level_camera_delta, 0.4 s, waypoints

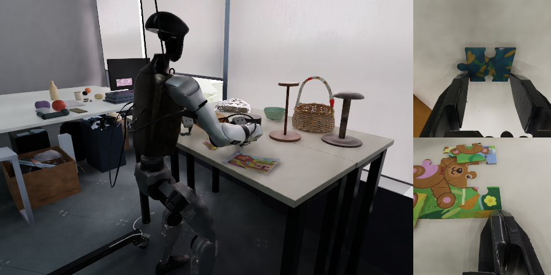R 124 389 1045, -32 54 78, 91 -4 40, 0. L -111 387 1199, -5 97 24, -95 2 -30, 43. Camera 400, 0 33 94, 100 0 0

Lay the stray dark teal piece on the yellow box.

R500500500500500500500 L505481504500500500497
